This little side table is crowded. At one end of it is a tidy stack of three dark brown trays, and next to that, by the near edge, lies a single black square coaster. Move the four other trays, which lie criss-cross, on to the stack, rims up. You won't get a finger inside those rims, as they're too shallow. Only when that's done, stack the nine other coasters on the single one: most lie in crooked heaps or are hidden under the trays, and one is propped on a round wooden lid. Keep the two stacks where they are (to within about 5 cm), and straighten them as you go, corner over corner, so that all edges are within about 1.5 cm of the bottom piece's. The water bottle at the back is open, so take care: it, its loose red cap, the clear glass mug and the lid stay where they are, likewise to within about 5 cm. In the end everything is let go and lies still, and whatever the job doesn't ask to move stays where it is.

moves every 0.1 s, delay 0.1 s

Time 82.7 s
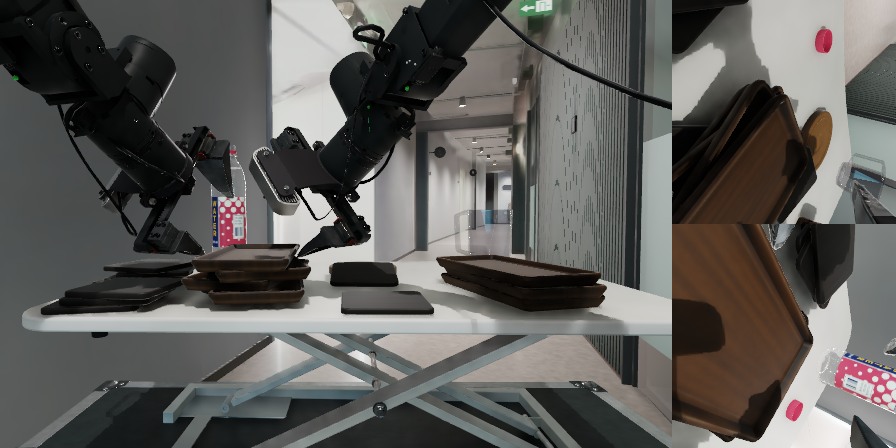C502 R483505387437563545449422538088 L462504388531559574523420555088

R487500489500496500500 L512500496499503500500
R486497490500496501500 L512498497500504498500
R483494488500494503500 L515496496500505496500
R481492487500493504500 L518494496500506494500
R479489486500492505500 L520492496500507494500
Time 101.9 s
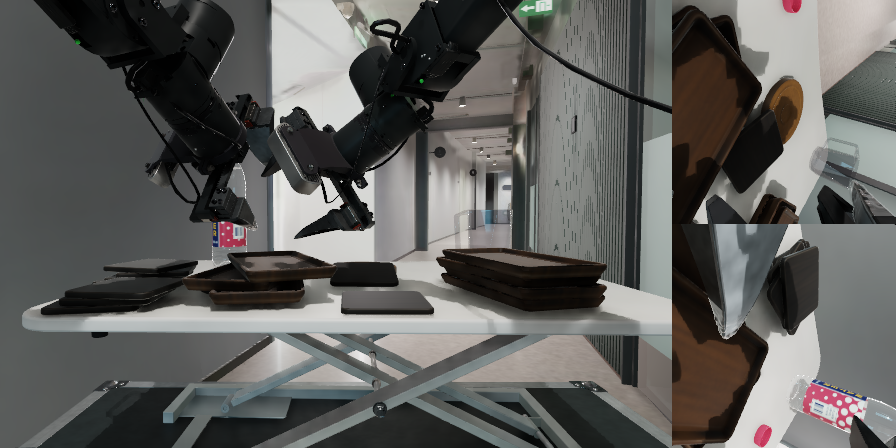C502 R484497386424556533451417527087 L479493386530556577516417554088

R559486498499504500500 L558491493499509500500
R561494497499507500500 L560499493499514501500
R562495498500509501500 L562500493500517501500
R561495500501511501500 L563500494501520500500
R561495501502512501500 L564500493502521500500
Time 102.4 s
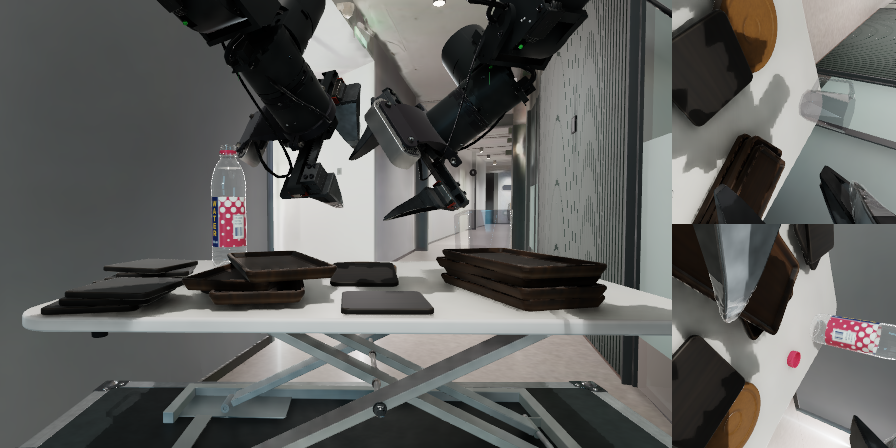C502 R513493386429557541455418536087 L507488385543555571524417550088

R561496501502512501500 L565499491502521500500
R561495501501511501500 L566499490501521501500
R560495501501509501500 L565501489500518501500
R558496500501506501500 L563503487500516501500
R552502499501503500500 L556511486499511501500
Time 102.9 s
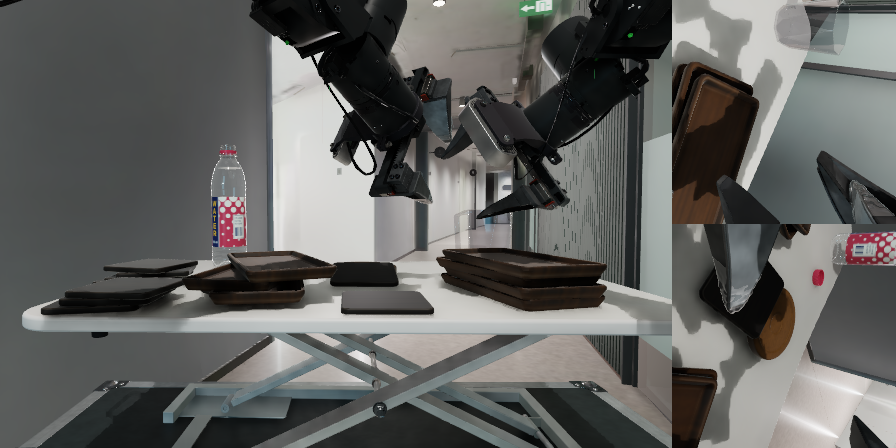C502 R543493387438557554464418544087 L535487385560552561535415539088

R545507498501501500500 L548516487498507502500
R527516496 L527520496
R514523496 L511522501
R503521497 L502517503
R500513498 L500510504
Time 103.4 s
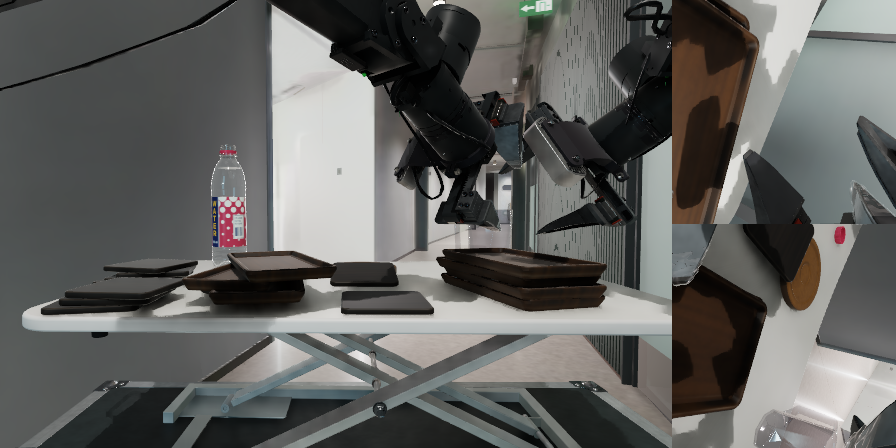C502 R559499387441557557465418545087 L552496381564555554541417538088

R500508499502498500500 L499507503
R500507499 L498507503
R503506500501500499500 L496508503500499500500
R505505501501501499500 L495507504500498501500
R508504502501501498500 L494505504
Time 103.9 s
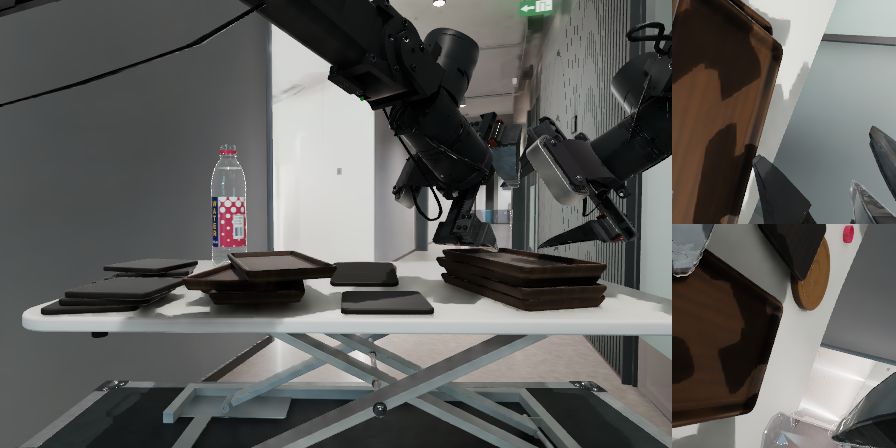C502 R560502387441556558464417544087 L551501381563556554541417538088

R509504502501502497500 L493504504500498502500
R510502502 L491501503
R510499502 L490497501
R510496502 L489492500
R509495500 L489488499
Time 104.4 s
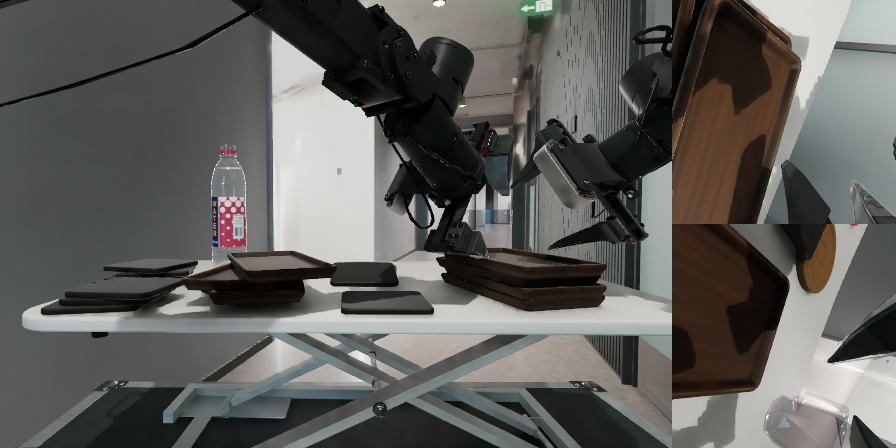C502 R564502389444557560463418543087 L548504381560558555542418540088

R505490499 L492482500
R503485498 L495475501
R500489497 L498480500
R499494496 L499487499
R498497496 L499493499
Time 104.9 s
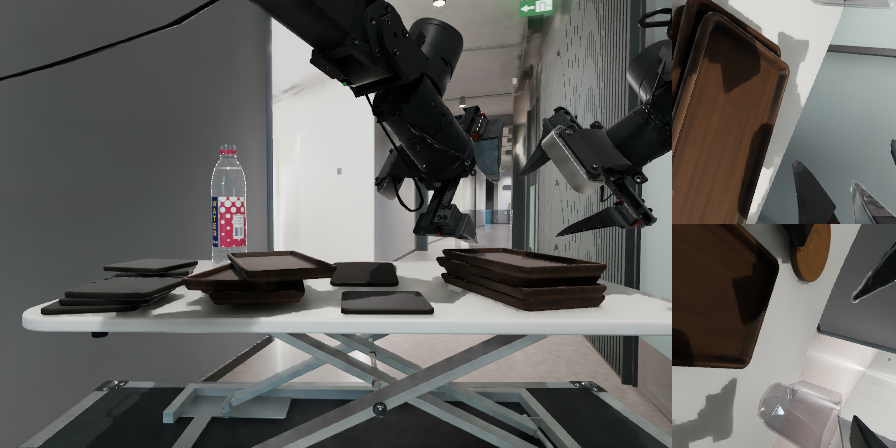C502 R566499390445558560463418544087 L546499382559558556542418540088

R498497497 L499494500
R499498498 L499493500
L499493499
L499494500
L500496500
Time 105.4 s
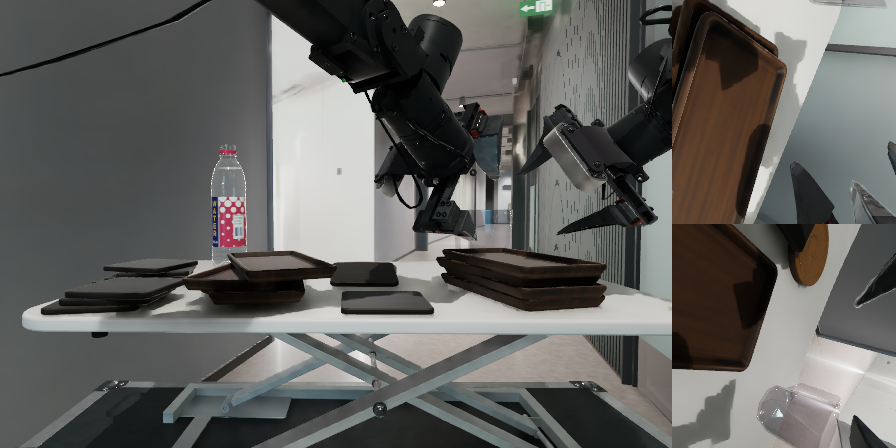C502 R566498389444557560463418544087 L545498381560558556542418540088

hold
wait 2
R493500500 L493500501
R486500501501500500500 L486500502500499500500
R469499504502499500500 L468499506501497499500
R457498507503500500500 L454497509503496499500
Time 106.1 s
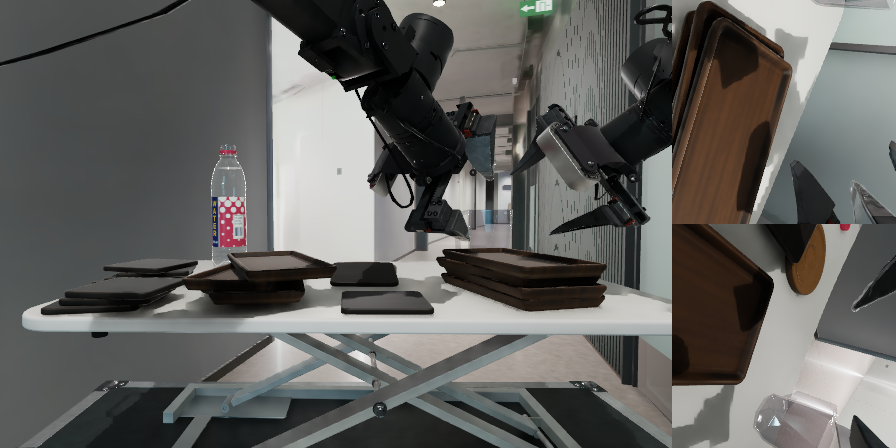C502 R562498389442557559463418543087 L542499381560559555542419540088

R445498508503500501500 L441495512504495498500
R440497510503500501500 L436494513505495498500
R438497511504500501500 L434495512505495498500
R439500511503501501500 L434496511504495498500
R439501511503501501500 L435496510504496499500
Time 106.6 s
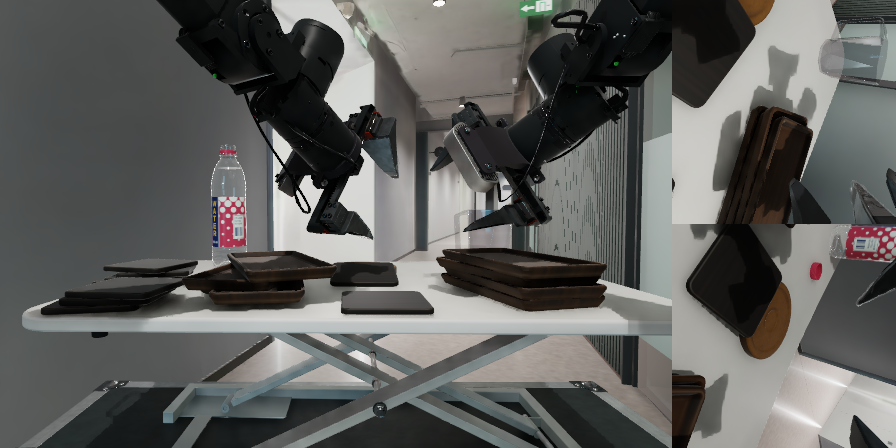C502 R534497391439553558461415537087 L511498385555556562538417541088

R439500512503501501500 L436497510504496499500
R438499512503501501500 L436498510504496499500
R438500512503501501500 L435499510504496499500
R442501511503501502500 L438500509504497500500
R446502510503501502500 L442500508504497500500
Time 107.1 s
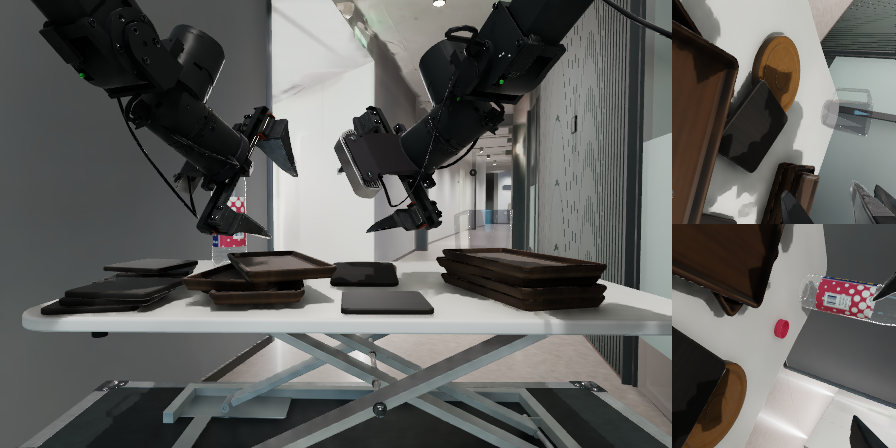C502 R503497394436550558461414532087 L479497390550552569533415540088

R464509509502502501500 L462508505
R478516507 L479515503501500499500
R493516504500503499500 L498515497499502500500
R498511501499502499500 L506515494496502501500
R499504500 L506510495497502501500
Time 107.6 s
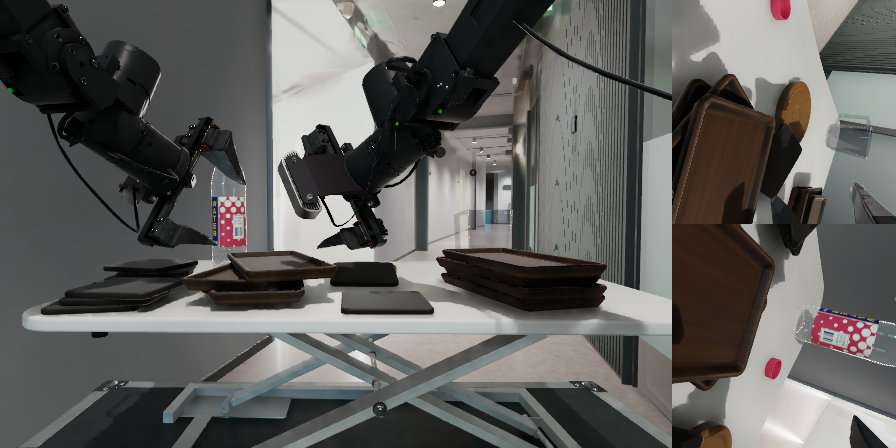C502 R490502395435550558461413531087 L465500391548551572532414539088

R499503501 L504508497
R500502502 L501506499
R500502502 L501506499
R499502501 L501506499
R500502502 L501506499
R500502502 L501505499
R500501502 L501503500
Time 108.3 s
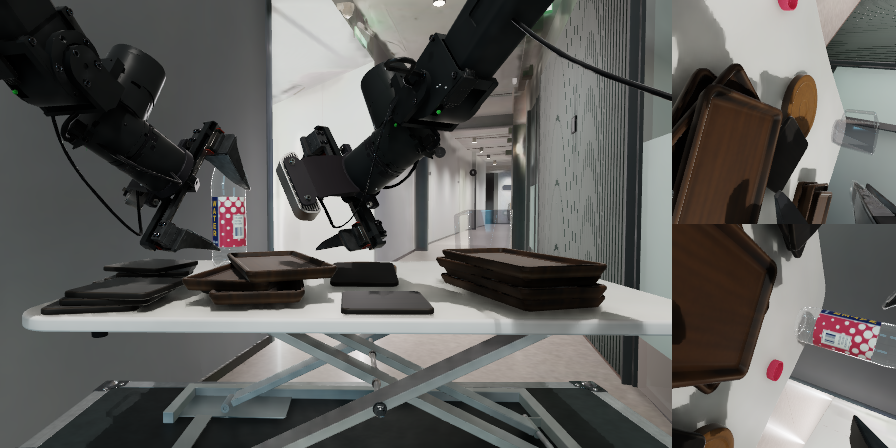C502 R490503395436550558460414531087 L466502390549552570533415541088

L501502500
hold
hold
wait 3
R500504497498500499500 L503503496498500500500
R500509494495500498500 L507507492496501500500
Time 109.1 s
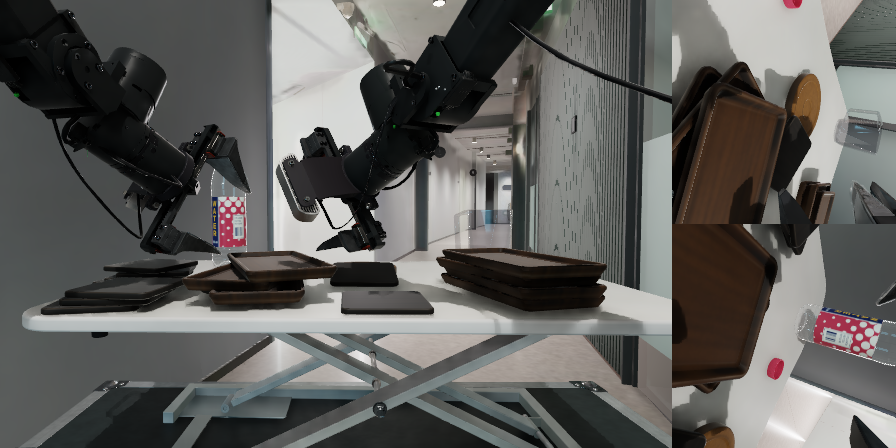C502 R490503396436550558461414531087 L466503390549553569533415541088

R502514491493499497500 L509512488494502501500
R503517489492499496500 L508514486492502502500
R500513490494499497500 L508511488494502501500
R497509491496498498500 L508507491496502501500
R493505491497498499500 L510502494498502500500
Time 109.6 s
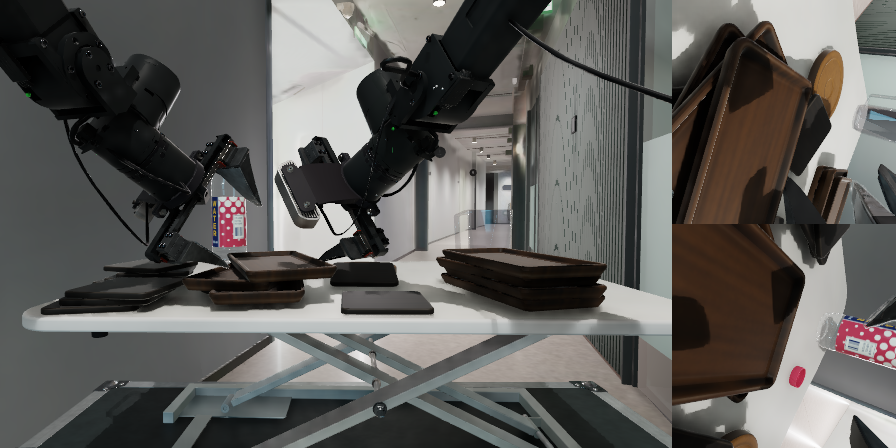C502 R490507393438556554458417537087 L471507385550559563536419546088

R492504491498498499500 L513501493499503500500
R490503490498496500500 L511498496500503499500
R486501487497494502500 L511495497501503497500
R484499485497493503500 L511492497501504496500
R481498483497492504500 L513489498502504496500
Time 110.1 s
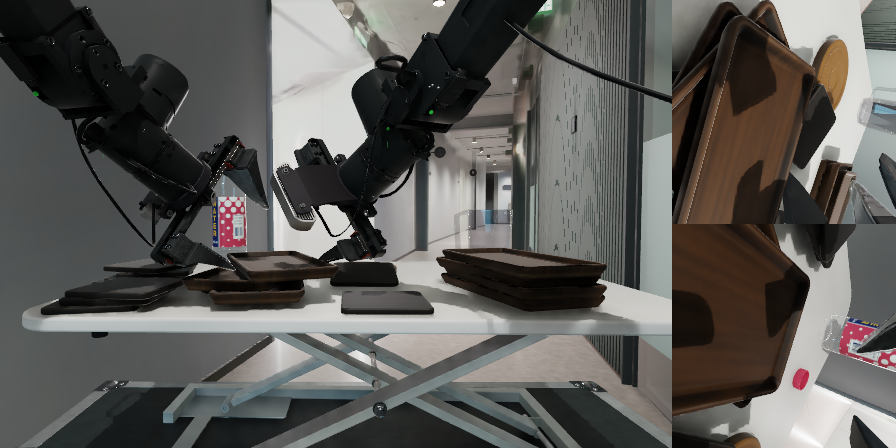C502 R489508392439558554457418538087 L473507384551560562538420546088

R481493483497491504500 L514485497502505496500
R481489483497491504500 L515480497502505495500
R484479482496491504500 L520470497502505495500
R487468482497491505500 L524459497503505495500
R502461483498491506500 L538453498504505494500
R513461483498490506500 L549453497504504494500
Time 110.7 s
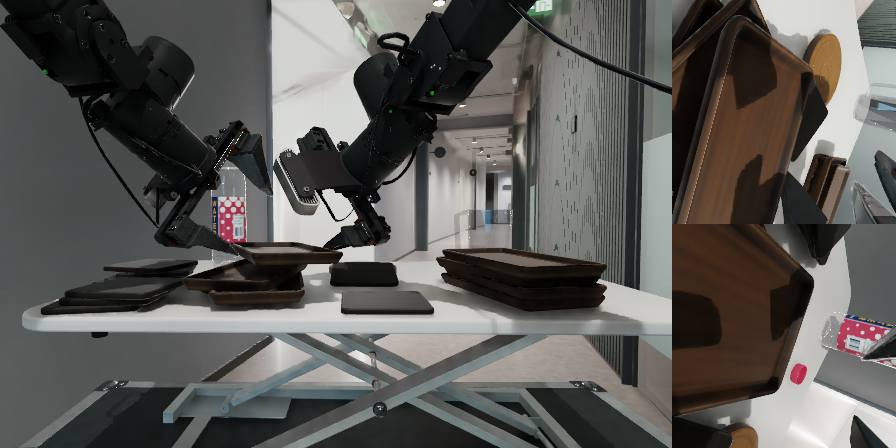C502 R492502392440559554456419540088 L475501384551561561538421547088

R526472481497489505500 L562463495503504494500
R532482479496489505500 L568472494502504494500
R535490479496490505500 L570482496502504494500
R535493479496490505500 L569486496502504494500
R534494480496490505500 L568487497502504494500
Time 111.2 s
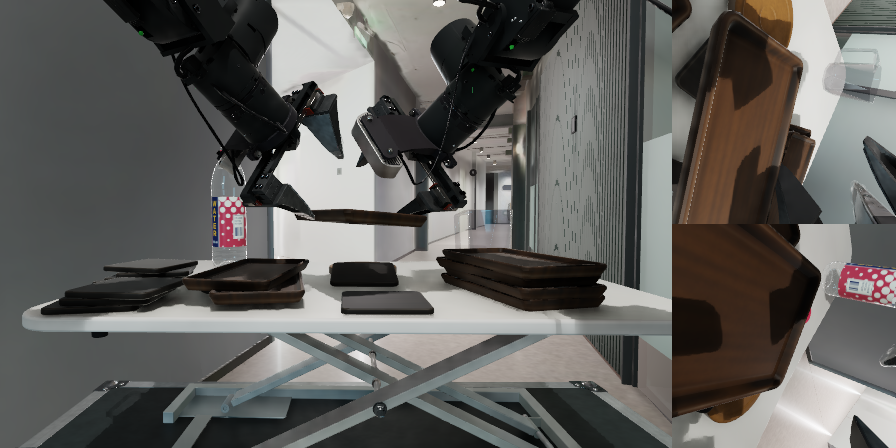C502 R516495392443561555456420542088 L500492383553559561538419545088

R534494480496490506500 L567486497503503494500
R534494481496490506500 L567486497503503494500
R535495481495490506500 L567486497503503494500
R533495481496490507500 L565487497502502494500
R531494482496490507500 L562489496502502495500
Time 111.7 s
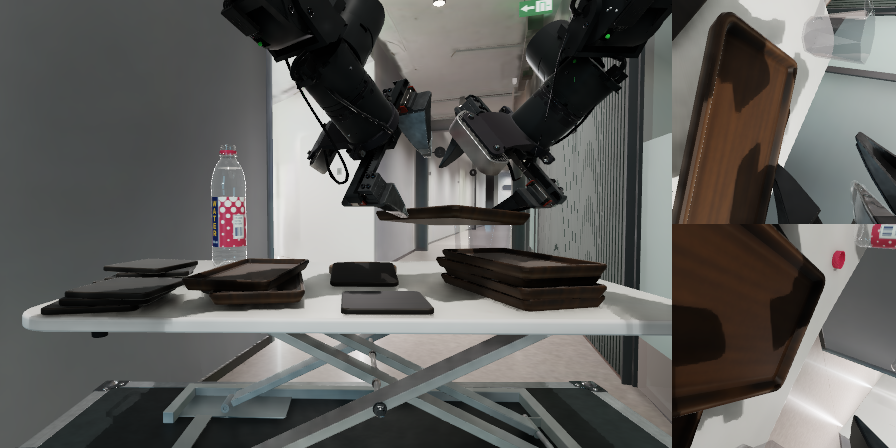C502 R544495391446564555455423545088 L528491383556557560538418542088

R524497484498490508500 L554495496501501496500
R518503486498490508500 L547503495501501496500
R503512486498490509500 L532511496500500497500
R492516487498491509500 L521514496500501497500
R483512489499492509500 L512509498501501496500
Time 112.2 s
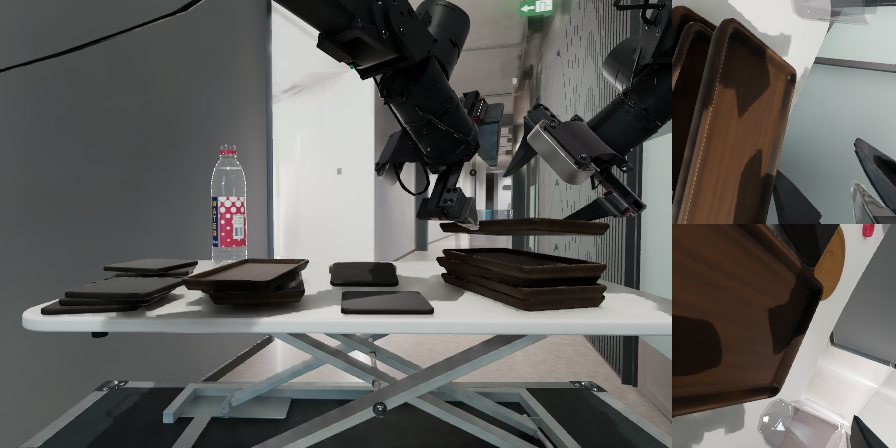C502 R563499389446565553454424546088 L546496383556557560539418542088

R481508491499492508500 L510501499502501495500
R482504492499493508500 L509498499502501495500
R483504491499493507500 L508497499502500495500
R486503492499494506500 L506499500502500496500
R489503493499495505500 L504500501502500497500
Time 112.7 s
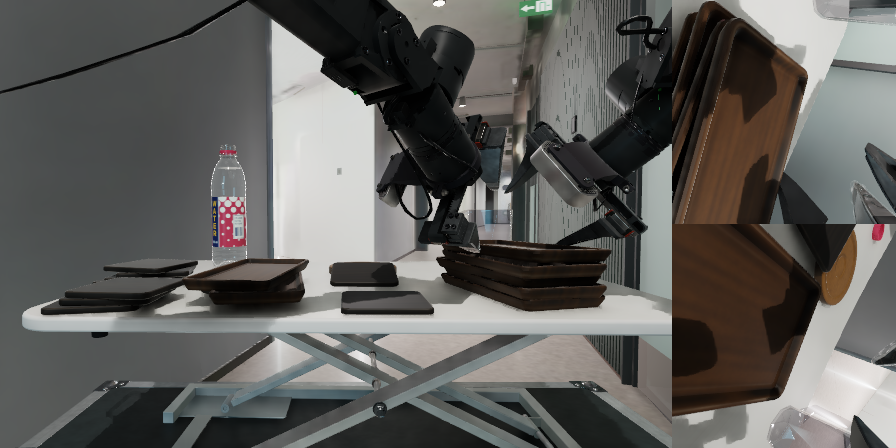C502 R563504389445564553454423545088 L546502383555558560539419543088

R492502494500496504500 L502498501502499498500
R495502495499496504500 L499499501501499499500
R497501495499497503500 L496498500
R501500496499497503500 L494496500
R504497497499498502500 L491491500
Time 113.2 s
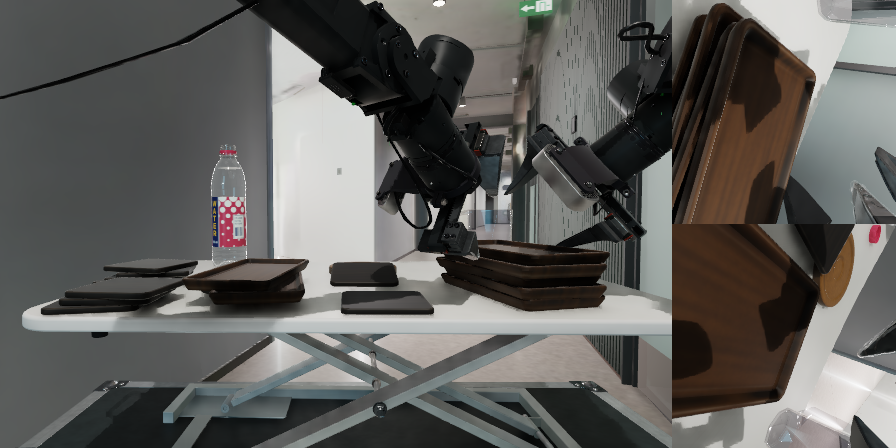C502 R563504389443563554455422543088 L546504383555558560539418543088

R507494498 L489487500
R504489497 L491480501
R502485496 L494475502
R499490495498498501500 L496481501
R498495495 L497488501
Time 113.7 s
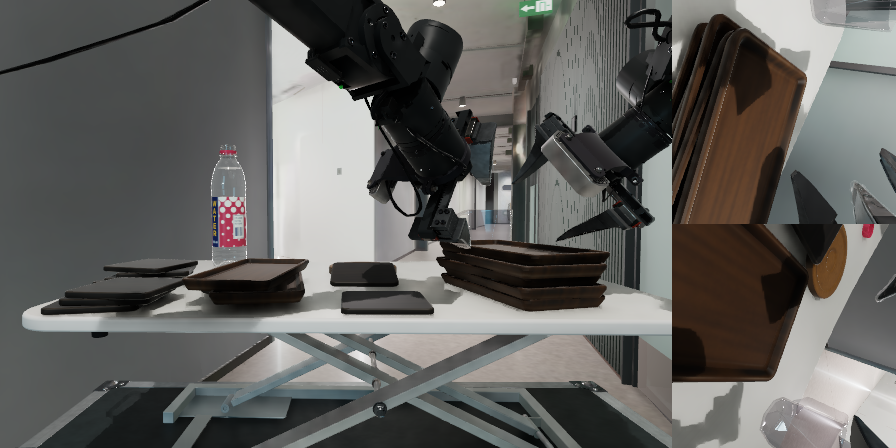C502 R565500390443563553455422544088 L543500382555558560538418543088

R498498495 L497492501
R498498496 L497493502
R498498496 L498492502
R498497496 L498492502
R498497497 L498493501
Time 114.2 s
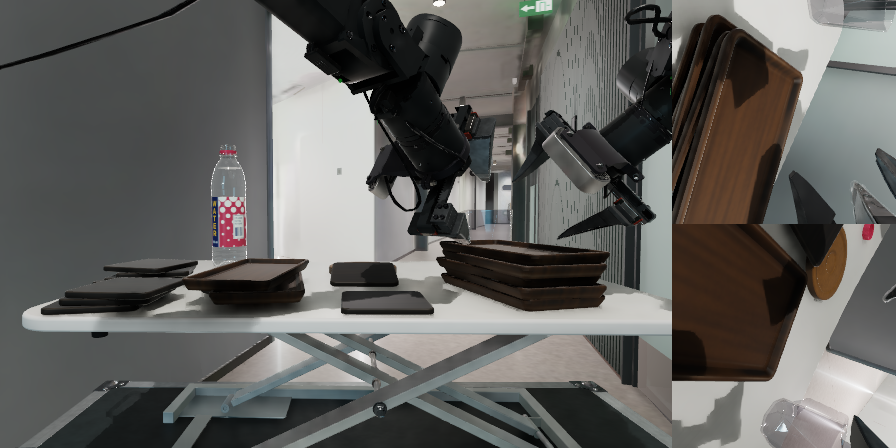C502 R565500390443563552455423544088 L543499382555558560538418543088

R499498498 L498495501
L499498501
hold
L500502500
L500502500
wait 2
R494497501 L494498501
R489493501501500501500 L488494502500499501500
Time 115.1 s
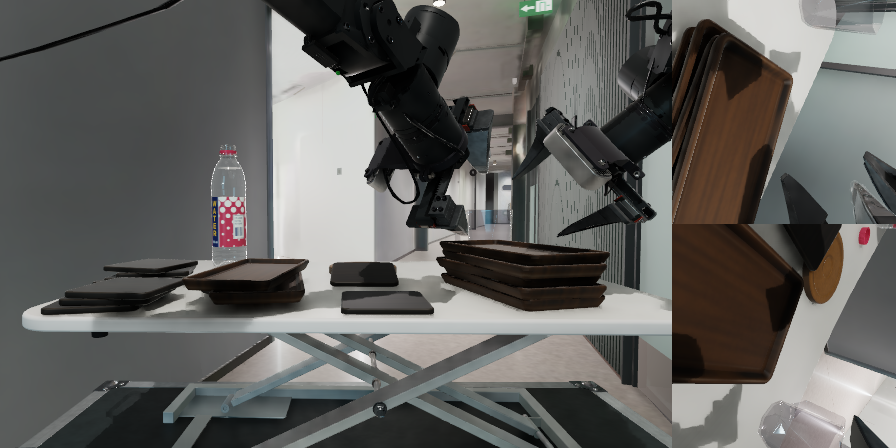C502 R565499389442563552455422544088 L542497382555557561538418542088

R469493504501501501500 L469493507501498500500
R454495506502503501500 L452493511501497499500
R441498508502504501500 L438494516502496499500
R438498510503506502500 L434494517503497499500
R438497512503507502500 L434494515504498499500
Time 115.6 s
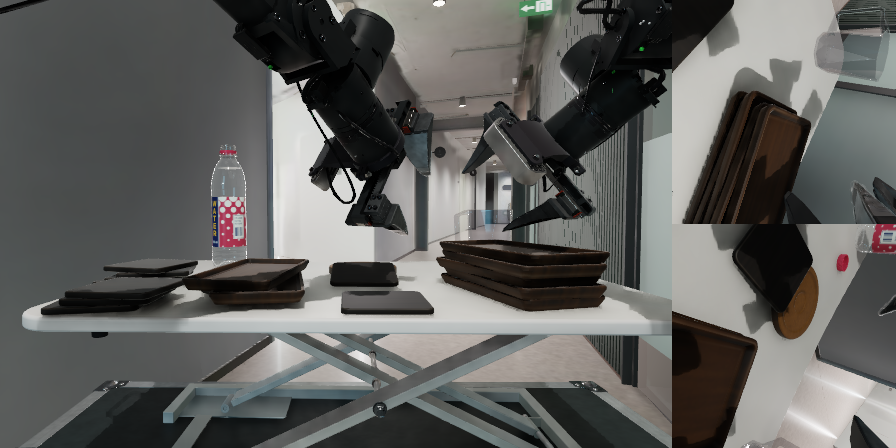C502 R545497390441561553456421542088 L522497386551558564537419545088

R437497512504507502500 L435495514504498498500
R438498513503507502500 L435495514504498498500
R437501513503507502500 L435495515504498499500
R437500513503507502500 L435496515503498499500
R437499513503507502500 L435497514503498499500
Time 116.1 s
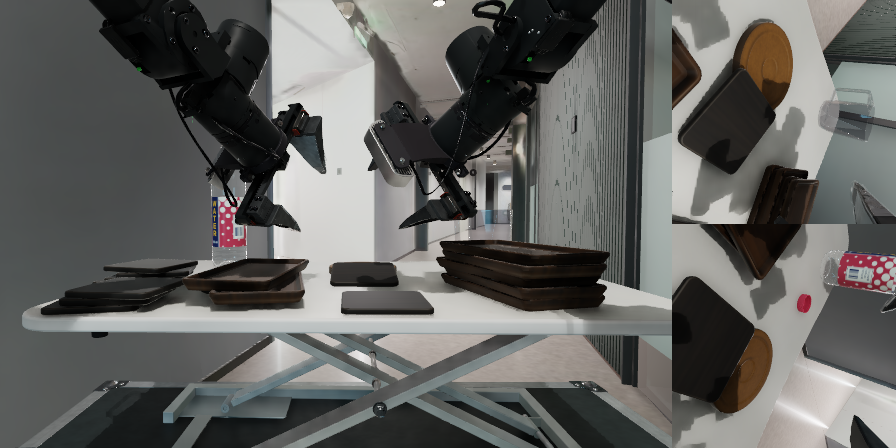C502 R513496393442557559460418540088 L488496393546555569533417544088

R442506512503507501500 L440504512503498499500
R447513511503506501500 L445510511503499500500
R466524509502505501500 L466519507
R482528508502505501500 L483525503
R492521503500504500500 L499523498499502499500
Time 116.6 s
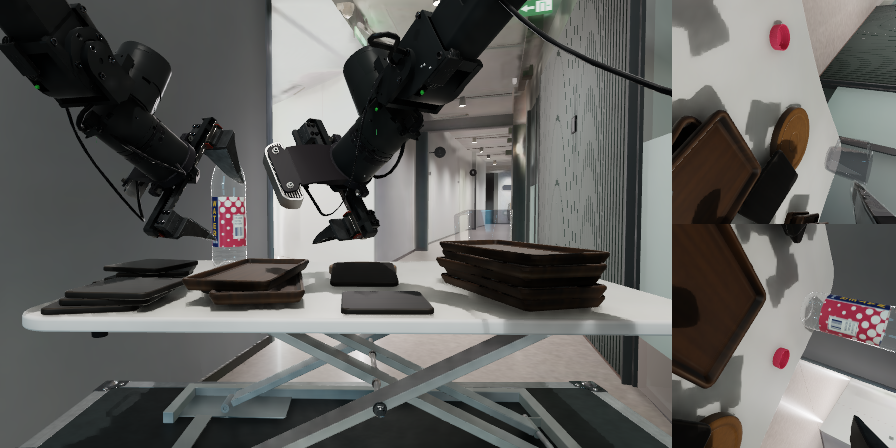C502 R488502395444554562462416539088 L462500399542553573531416543088

R496513498499502499500 L504516495497502500500
R495505496 L504505497
R498504499 L503504498
R501502502 L502504498
R501502502 L502503498
